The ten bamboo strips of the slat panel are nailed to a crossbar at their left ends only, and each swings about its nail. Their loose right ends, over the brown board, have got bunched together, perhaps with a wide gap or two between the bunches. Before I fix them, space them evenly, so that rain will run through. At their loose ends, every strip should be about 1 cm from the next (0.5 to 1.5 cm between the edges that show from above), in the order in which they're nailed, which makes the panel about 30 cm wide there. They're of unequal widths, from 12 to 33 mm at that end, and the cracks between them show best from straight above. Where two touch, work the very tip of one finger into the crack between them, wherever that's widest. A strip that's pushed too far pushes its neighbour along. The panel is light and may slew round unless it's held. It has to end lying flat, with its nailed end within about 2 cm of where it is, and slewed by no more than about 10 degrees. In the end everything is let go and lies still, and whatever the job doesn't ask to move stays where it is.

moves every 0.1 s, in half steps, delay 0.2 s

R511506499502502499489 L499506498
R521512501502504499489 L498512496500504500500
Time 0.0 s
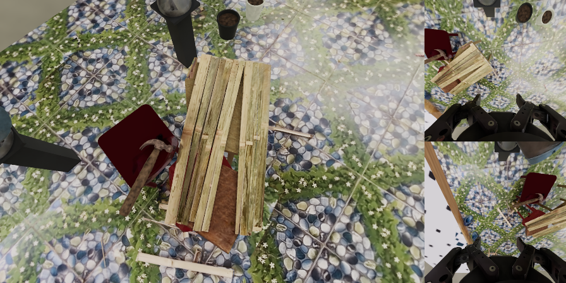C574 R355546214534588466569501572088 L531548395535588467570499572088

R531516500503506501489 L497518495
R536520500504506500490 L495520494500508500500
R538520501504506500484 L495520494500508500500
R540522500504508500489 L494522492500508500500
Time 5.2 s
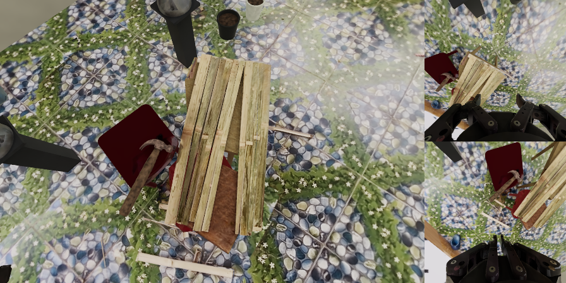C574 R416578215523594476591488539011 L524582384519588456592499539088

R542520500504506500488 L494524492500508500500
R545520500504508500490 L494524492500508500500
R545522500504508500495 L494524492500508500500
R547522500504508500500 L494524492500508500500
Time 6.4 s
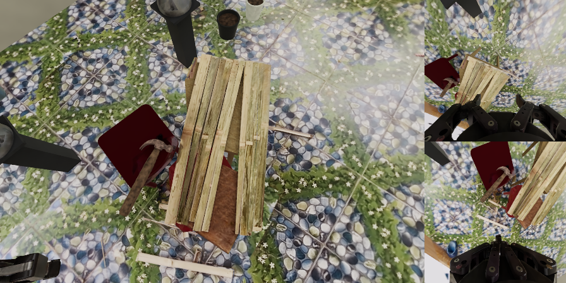C574 R431586216521595479594485530000 L522590381515588454595499530088

R545522500504508500500 L497526493500508500500
R540520500504506500500 L497522493500506500500
R540520500504506500500 L497522493500506500500
R540520500504506500500 L497522493500506500500
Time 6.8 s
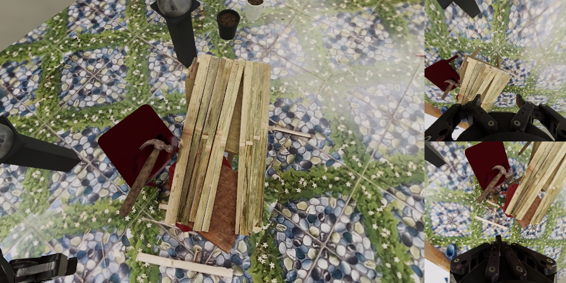C574 R436589216521596480595485527000 L522593381513588454596499527088

R543520501504508500500 L495524494500508500500
R546522502504508500500 L494524492500508500500
R546522502504508500500 L494524492500508500500
R546522502504508500500 L494524492501508502500
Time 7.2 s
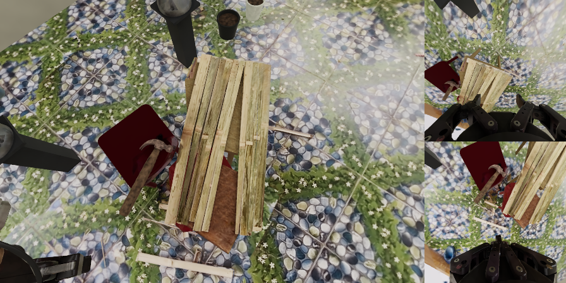C574 R441591216520596481596485524000 L521595380512588453597499524088

R546522502504508500500 L496524491501508502500
R540520500504508498500 L497522493500508500500
R540520500504508498500 L497522493500508500500
R540520500504508498500 L497522493500508500500
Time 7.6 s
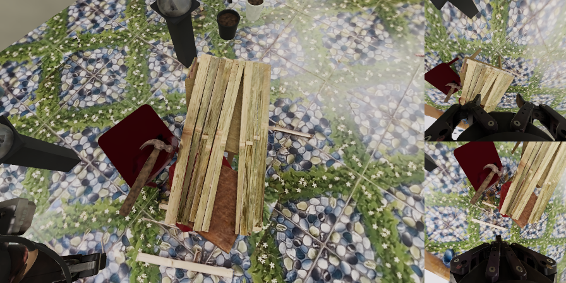C574 R446594216519597483597484520000 L521598379510588453598500521088

R543520501504508498500 L495524494500508500500
R546522502504508500500 L495524494500508500500
R546522502504508500500 L495526494500508500500
R546522502504508500500 L495526494500508500500
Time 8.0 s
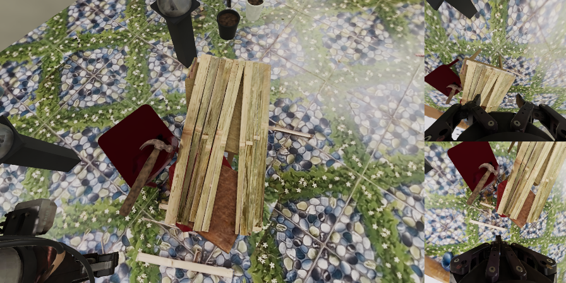C574 R451596216519597483597484517000 L520601378509588453598500517088

R546524502504508500500 L495526494500508500500
R540520500504506500500 L497522493500506500500
R541520502504506500500 L497522493500506500500
R541520502504506500500 L497522493500508500500
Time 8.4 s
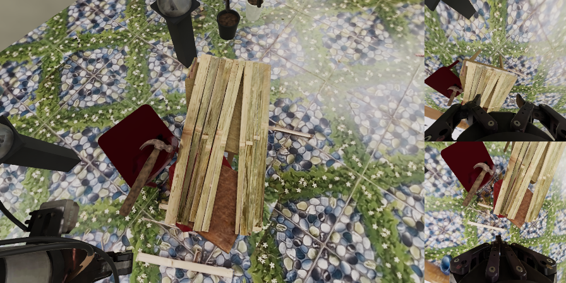C574 R456599216519597484598483513000 L519604377507588453599500514088

R543522501504506500500 L495524494500508500500
R546522502504508500500 L495524494500508500500
R546524502506508499500 L495524494500508500500
R546524502506508499500 L494524492500508500500
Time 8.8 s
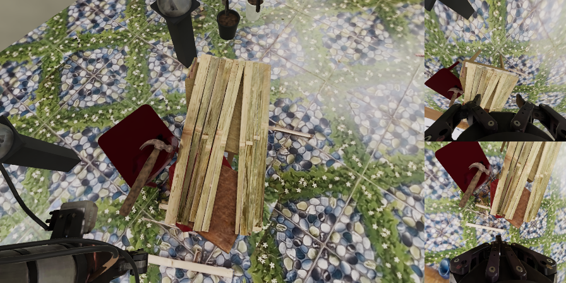C574 R460601216518597486598483510000 L519606376506588452599500511088

R546524502506508499500 L494524492500508500500
R541520502504506500500 L497522493500508500500
R541520502504506498500 L497522493500508500500
R541520502504506498500 L497522493500508500500
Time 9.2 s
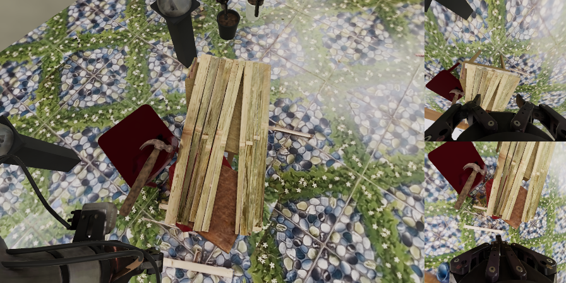C574 R466604216518598487598483506000 L518609375504588452600500508088

R543522501504508500500 L495524494500508500500
R544522503504508500500 L495524494500508500500
R546524502504508500500 L495524494500508500500
R546524502504508500500 L494524492500508500500
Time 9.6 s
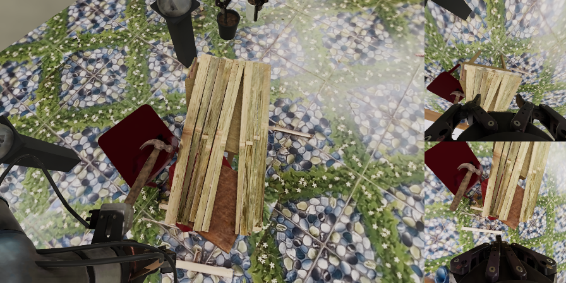C574 R470607216518598488598482503000 L518612374503588452600500505088

R546524502504508500500 L494526492500508500500
R541520502504506500500 L497522493500506500500
R541520502504506500500 L495522494500508500500
R541520502504506500500 L495522494500508500500
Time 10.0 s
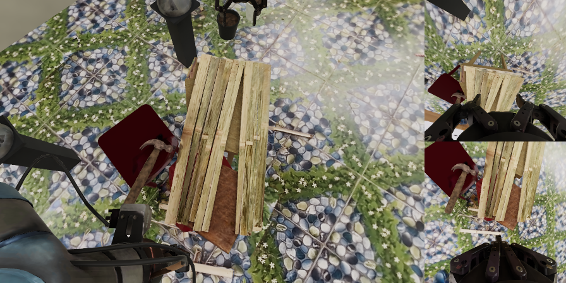C574 R476609216517598489598483500000 L517614374501588452600500501088

R543522501504508500500 L494524492500508500500
R544524503504508500500 L494524492500508500500
R546524502504508500500 L494524492500508500500
R546524502506508499500 L494524492500508500500
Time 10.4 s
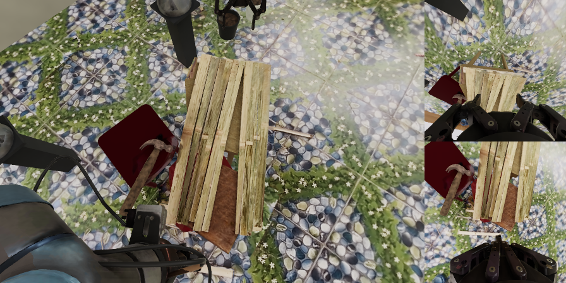C574 R480612216517598491598483497000 L517617373500588452600499498088

R546524502506508499500 L494526492500508500500
R539522503504508500500 L495522494500508500500
R539522503504508500500 L495522494500508500500
R541522502504508500500 L495522494501508502500
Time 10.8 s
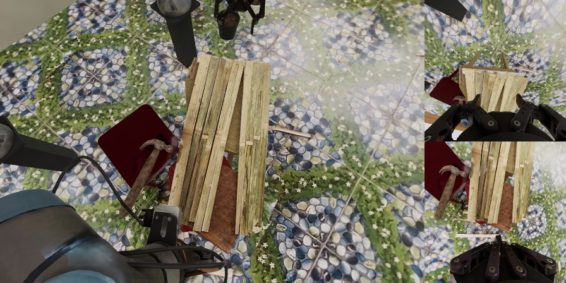C574 R486614217517598492598483493000 L516620372498588452600499495088

R541522502504506498500 L495522494501508502500
R541522502504506498500 L497522493500508500500
R539520503504506498500 L497522493500506500500
R538520504504506500500 L497520493500506500500
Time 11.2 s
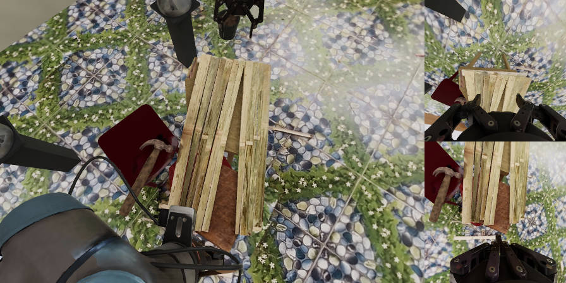C574 R490617217517598493598483490000 L515623371496588452600500492088

R535518503504506500500 L497520495
R532516502504506500500 L496518495500506500500
R528514502 L496516495
R526514503 L496514495
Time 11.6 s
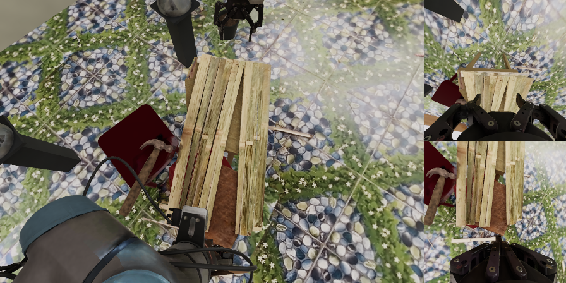C574 R495619217517598494598483487000 L515625370495588452599500489088

R521512503 L496512495
R519510502502504499500 L496510497500504500500
R519510502 L496510497
R516510501 L496508497
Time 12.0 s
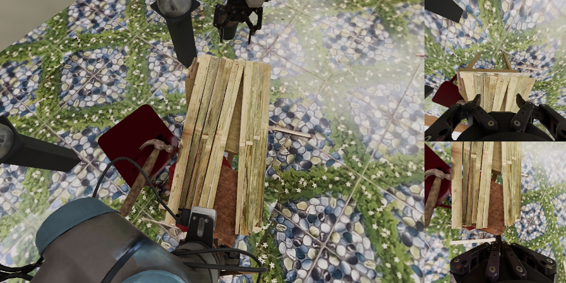C574 R497621217517598495597483485000 L515627370494588453599500488088

R516508501 L498508496500504500500
R514508502503502501500 L498508496
R514508502 L498508496
R512508503 L499506498
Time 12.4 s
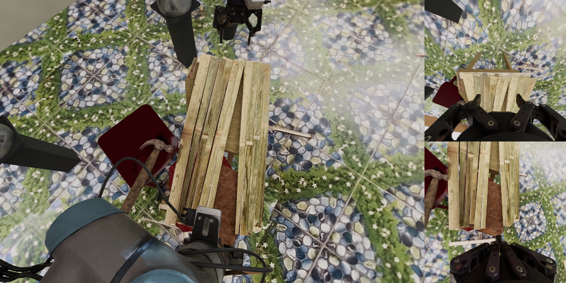C574 R499622217517598495597482484000 L514628369494588453599500487088

R512506503 L499506498
R510506502502502499500 L497506499
R510506502 L497506499500502500500
R510506502 L497504499
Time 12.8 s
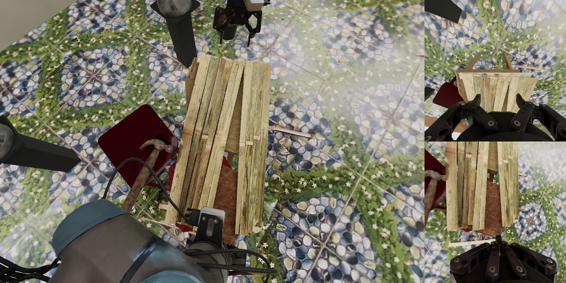C574 R501622217517599496597483483000 L514628369493588453599500486088

R510506502 L499504498
R510506502 L499504498
R510504502 L499504498500502500500
R510504502500502500500 L499504498
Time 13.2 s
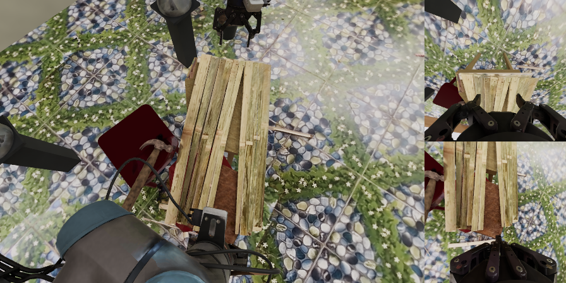C574 R502623217517599496597483482000 L514629369493588453599500485088

R510504502 L499504498
R510506502 L499504498500502500500
R509506500 L499504498
R506504499
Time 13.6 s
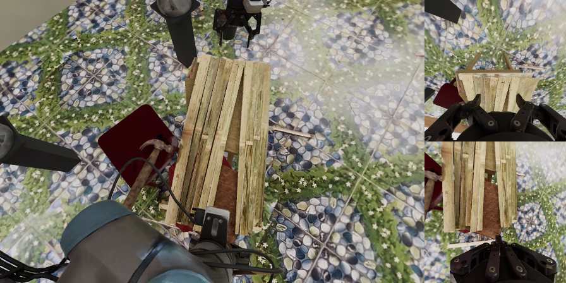C574 R503623217517598496597483482000 L514629369493588453599500485088

R504504500
hold
hold
hold
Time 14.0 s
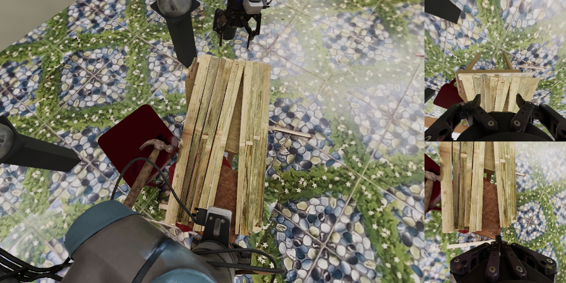C574 R503624217517598496597483481000 L514630369493588453599500484088

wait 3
R504510505500500496500 L500506500
R509518509499500489500 L500514500
R516528514499500485500 L500522500
R518532518498500481500 L500528500
R520528519496500478500 L500530500
R519528517497500479500 L500528500
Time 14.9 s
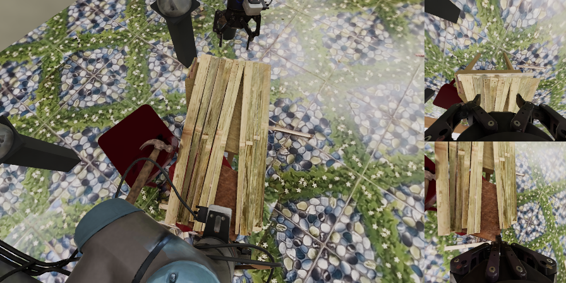C574 R505627218520598496596480481000 L514631369493588453599500484088

R520528519496500478500 L500528500
R520528519496500478500 L500528500
R520530519496500478500 L502528499
R520530519497500479500 L502528499
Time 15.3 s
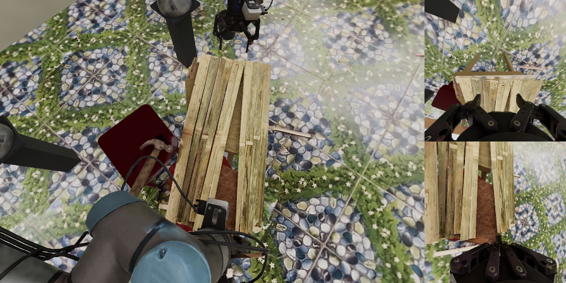C574 R507631220528596495594472482000 L514634369493588453599500484088

R519528517497500479500 L502526499
R517524516498500481500 L500526500
R514522515497500484500 L500522500
R513522514497500486500 L500520500
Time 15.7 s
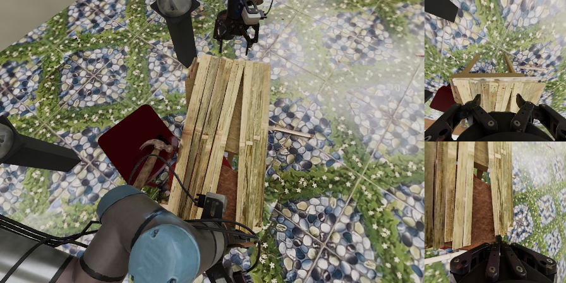C574 R510635222536593493591463482000 L514638368493588453599500484088

R511522513498500487500 L500518500
R511522513498500487500 L500516500
R510522511499500489500 L500516500
R509520509497500490500 L501514502
